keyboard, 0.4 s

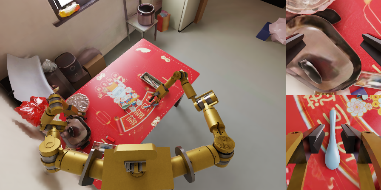R 61 1237 589, -49 85 -19, -36 0 93, 30. L -536 1176 424, 0 100 3, 100 0 3, 91. Camera 1300, -1 88 48, 100 1 0

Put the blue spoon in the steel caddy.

R> f40 s2 z2
